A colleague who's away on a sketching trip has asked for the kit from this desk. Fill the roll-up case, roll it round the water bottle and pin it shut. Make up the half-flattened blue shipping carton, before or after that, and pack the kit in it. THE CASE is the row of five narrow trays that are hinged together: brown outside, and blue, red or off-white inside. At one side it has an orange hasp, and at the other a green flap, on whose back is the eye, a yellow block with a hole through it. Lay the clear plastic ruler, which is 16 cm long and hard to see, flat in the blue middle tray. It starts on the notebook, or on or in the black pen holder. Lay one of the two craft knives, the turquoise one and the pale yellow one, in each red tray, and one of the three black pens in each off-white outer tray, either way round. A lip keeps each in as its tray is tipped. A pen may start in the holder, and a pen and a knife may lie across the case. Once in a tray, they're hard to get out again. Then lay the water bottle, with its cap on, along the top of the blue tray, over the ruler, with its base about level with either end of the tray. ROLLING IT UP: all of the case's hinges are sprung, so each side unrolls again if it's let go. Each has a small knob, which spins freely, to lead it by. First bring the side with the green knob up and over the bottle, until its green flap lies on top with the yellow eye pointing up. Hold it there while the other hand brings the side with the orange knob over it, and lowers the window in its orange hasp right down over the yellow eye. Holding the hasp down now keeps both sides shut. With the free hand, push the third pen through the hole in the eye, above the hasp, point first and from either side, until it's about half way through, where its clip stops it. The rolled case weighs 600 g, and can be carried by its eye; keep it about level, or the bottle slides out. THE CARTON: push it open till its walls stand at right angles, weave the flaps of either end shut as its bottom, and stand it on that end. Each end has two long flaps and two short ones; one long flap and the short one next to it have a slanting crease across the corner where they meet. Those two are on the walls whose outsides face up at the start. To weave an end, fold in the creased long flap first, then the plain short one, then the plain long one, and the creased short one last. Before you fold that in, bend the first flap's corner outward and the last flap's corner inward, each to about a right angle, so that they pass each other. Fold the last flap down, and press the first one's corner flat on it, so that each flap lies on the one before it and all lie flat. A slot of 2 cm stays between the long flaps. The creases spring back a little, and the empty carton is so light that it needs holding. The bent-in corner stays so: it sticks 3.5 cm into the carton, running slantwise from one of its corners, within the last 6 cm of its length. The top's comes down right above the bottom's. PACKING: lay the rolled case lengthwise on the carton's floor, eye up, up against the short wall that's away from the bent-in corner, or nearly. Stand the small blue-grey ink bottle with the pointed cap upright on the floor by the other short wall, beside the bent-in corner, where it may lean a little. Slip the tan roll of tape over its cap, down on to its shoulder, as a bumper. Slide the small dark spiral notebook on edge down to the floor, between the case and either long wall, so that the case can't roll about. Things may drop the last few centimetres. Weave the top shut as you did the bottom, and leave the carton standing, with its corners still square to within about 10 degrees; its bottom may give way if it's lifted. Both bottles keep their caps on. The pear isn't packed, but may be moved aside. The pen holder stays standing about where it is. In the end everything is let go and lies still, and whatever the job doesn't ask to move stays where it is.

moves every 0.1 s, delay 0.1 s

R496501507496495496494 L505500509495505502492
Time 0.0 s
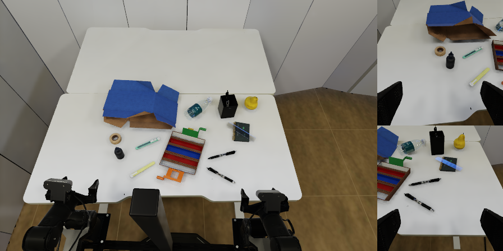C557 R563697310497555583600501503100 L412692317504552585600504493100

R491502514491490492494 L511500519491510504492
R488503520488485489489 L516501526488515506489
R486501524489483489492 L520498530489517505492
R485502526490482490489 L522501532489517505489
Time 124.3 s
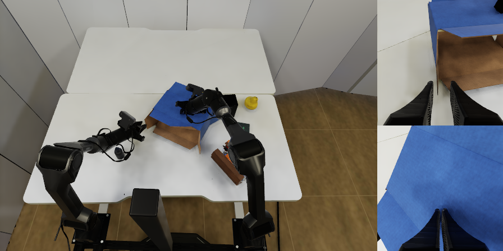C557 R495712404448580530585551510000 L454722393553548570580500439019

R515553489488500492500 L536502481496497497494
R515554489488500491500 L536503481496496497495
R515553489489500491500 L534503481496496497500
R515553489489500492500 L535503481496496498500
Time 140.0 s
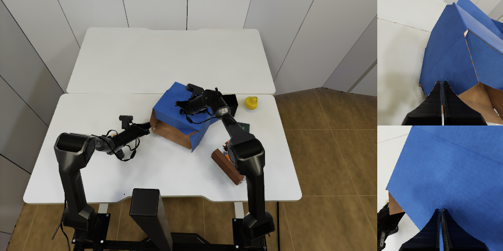C557 R495712404448580530585551511000 L460729399562534571575447460000

R516553489488500492500 L532493511
R516554489488500492500 L529491520502499500500
R516553489488500491500 L518493516
R516553489488500491500 L510494509
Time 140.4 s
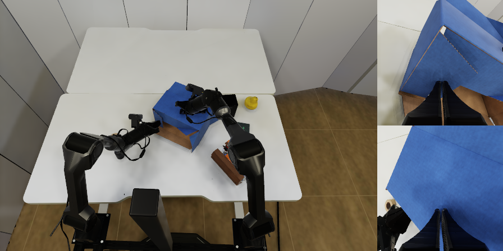C557 R495712404448580530585551511000 L470728402561534572575447461000

R516553489488500492500 L509502491500501502500
R516553489488500492500 L513510477498501505500
R516553489488500491500 L515516467497501507500
R516554489488500491500 L514519463496501508500
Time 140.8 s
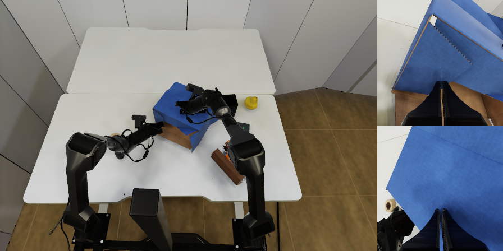C557 R495712404448580530585551511000 L473730399560536571577448463000

R516553489488500492500 L511520463495500508500
R516553489488500492500 L510519464495500508500
R516553489488500491500 L510519463495500509500
R516553489488500491500 L511519463495500509500
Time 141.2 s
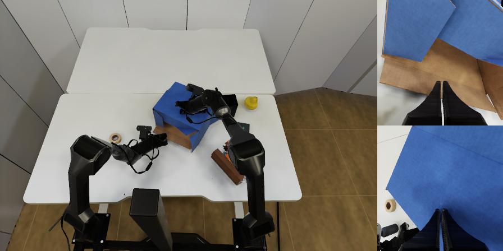C557 R495712404448580530585551511000 L477737387556546569581452466000

R516553489488500492500 L511519463495501509500
R516554489488500492500 L515523478495501508500
R516553489488500491500 L519527493496501507500
R516553489488500491500 L513520501498500505500
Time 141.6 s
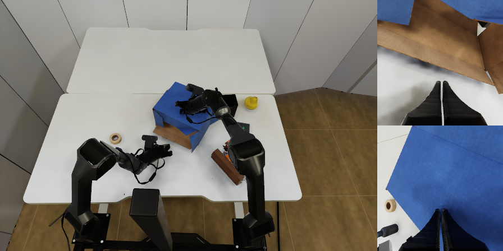C557 R495712404448580530585551511000 L482744377552554566585457468000

R516553489488500492500 L507510501499501503500
R516554489488500492500 L502504500
R516553489488500491500 L501504498
R516553489488500491500 L503503504
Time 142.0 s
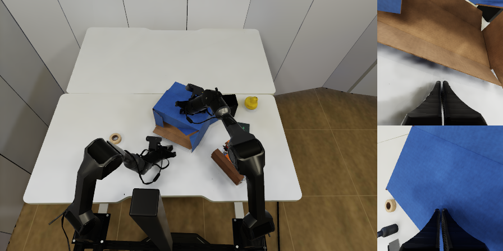C557 R495712404448580530585551511000 L484746378550555566586458470000

R516553489488500492500 L506503510
R516554489488500492500 L507502514
R516553489488500491500 L507502515
R516553489488500491500 L506491514502501501500
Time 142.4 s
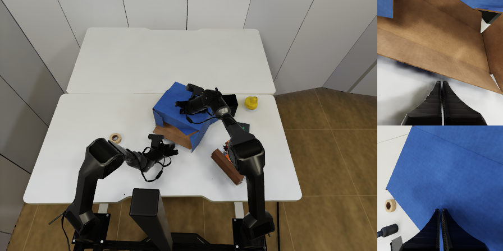C557 R495712404448580530585551511000 L487746381551556566586458470000

R516553489488500492500 L505479513504501499500
R516554489488500492500 L506470515504501499500
R516553489488500491500 L508461520505501498500
R516553489488500491500 L511462528505501498500
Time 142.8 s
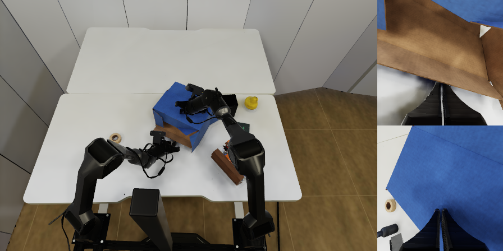C557 R495712404448580530585551511000 L488743384551556565586458470000

R516553489488500492500 L512466533504501499500
R516554489488500492500 L509474526504501500500
R516553489488500491500 L505481516504501499500
R516553489488500491500 L502484511505500499500
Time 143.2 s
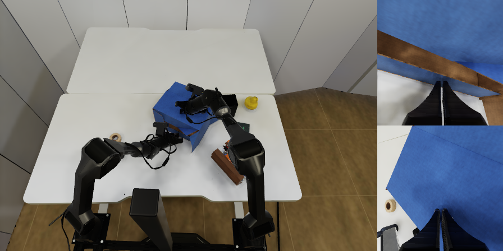C557 R495712405448580530585551511000 L492738390550557565586458470000

R516553488488500492500 L502485510506500498500
R516554488488500492500 L505486495507499499500
R516553488488500491500 L508487480509497499500
R516553488488500491500 L509489468510495499500
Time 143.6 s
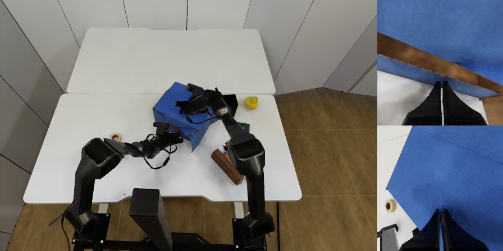C557 R495712405448580530585551511000 L492737389550556567586459470000

R516553488488500492500 L506492475507497500500
R516554488488500492500 L504495473506496501500
R516554488488500491500 L505495469506496501500
R516554488488500491500 L506497461507495501500
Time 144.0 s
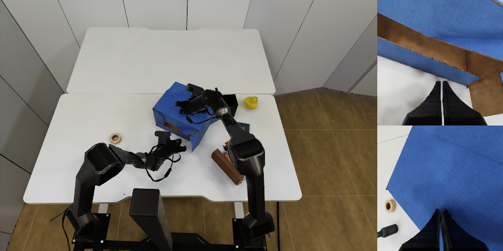C557 R495712405448580530585551511000 L495736379547551572587460472000

R516553488488500492500 L503497472506497501500
R516553488488500492500 L506495474506496501500
R516553488488500491500 L510495471507495501500
R516554488488500491500 L513497464508494502500
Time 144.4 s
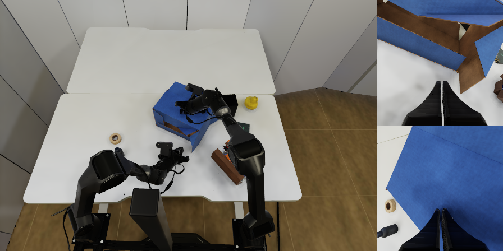C557 R495712405448580530585551511000 L497735369543547577588461474000

R516554488488500492500 L520499468508494502500
R516553488488500492500 L527498475508494502500
R516554488488500491500 L534494481508494501500
R516554488488500491500 L524493489507496501500
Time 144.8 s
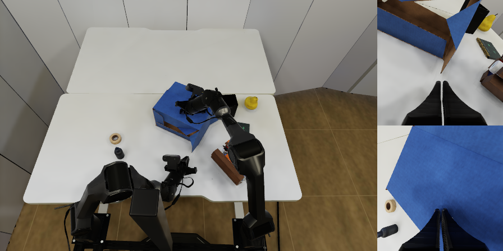C557 R495712405448580530585551511000 L505735358537542583590463478000

R516553488488500492500 L518494505507496502500
R516553488488500491500 L514496518507495502500
R516554488488500491500 L513495521506496501500
R516553488488500492500 L506496521505497501500
